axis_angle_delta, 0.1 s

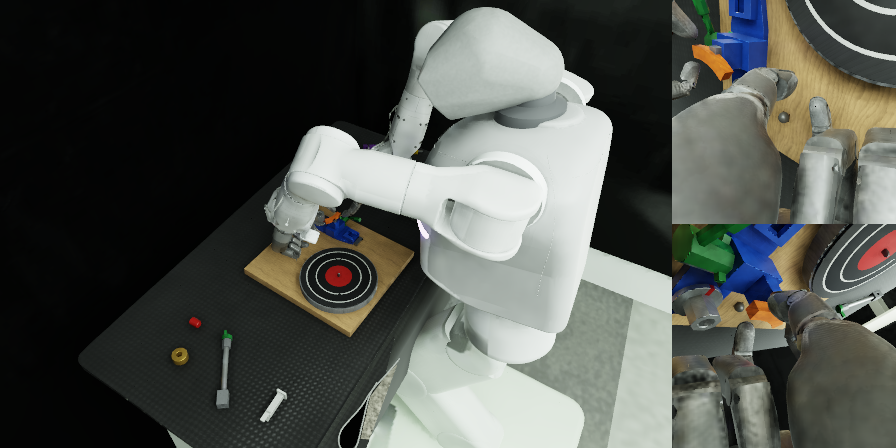R 427 -54 96, 4 48 -87, -100 3 -3, 23, tips -42 -80 195, -38 -109 194, -21 -77 97, -3 -80 91, 17 -87 79. L 443 69 76, -43 -51 -74, 62 43 -66, 20, tips -42 86 193, -41 111 192, -20 80 101, 0 82 92, 19 85 84. Camera -75 837 1086, 35 -61 -71, -86 -51 1

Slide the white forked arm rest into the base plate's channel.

right position: -0.8 -2.6 1.5; rotation: 0.57 0.82 -0.05 1.0; gripper: 2.5
left position: -2.0 5.1 0.6; rotation: 0.55 -0.01 -0.84 5.5; gripper: 2.3; thumb: 0.0 0.1 0.0; index: 0.0 -0.1 0.0
